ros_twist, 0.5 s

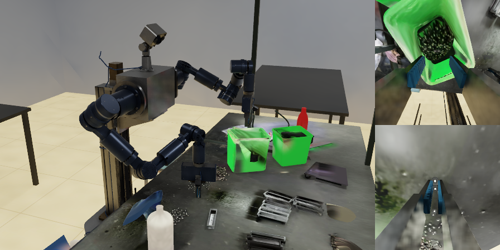R 399 -126 12, 0 1 -100, -96 -26 0, 8. L 519 271 262, 1 0 -100, 12 -99 1, 41. Base. Camera 935 -1522 911, -37 86 -34, 92 39 0

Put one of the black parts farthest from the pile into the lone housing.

right_twist: {linear: {x: -0.001, y: -0.007, z: 0.002}, angular: {x: -0.02, y: 0.01, z: -0.01}}
right_gripper: {position: 0.003}
left_twist: {linear: {x: 0.000, y: 0.000, z: 0.000}, angular: {x: 0.00, y: 0.00, z: 0.00}}
left_gripper: {position: 0.040}
cmd_vel: {linear: {x: 0.000, y: 0.000}, angular: {z: -0.010}}
